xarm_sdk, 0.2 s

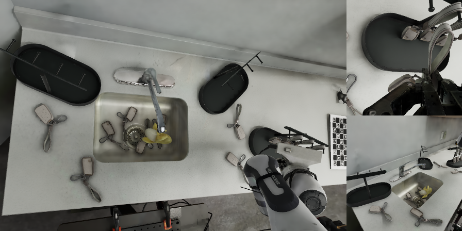R 377 -539 329, 25 -60 -76, -27 -79 54, 9. Camera 441 204 1018, 15 -36 -92, -4 -93 36
arm.set_servo_cartesian([377.4, -539.1, 328.6, 144.3, -21.4, -4.4])
arm.set_gripper_position(87)

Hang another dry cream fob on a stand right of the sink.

arm.set_servo_cartesian([396.0, -551.2, 321.1, 143.1, -21.8, -2.8])
arm.set_gripper_position(0)
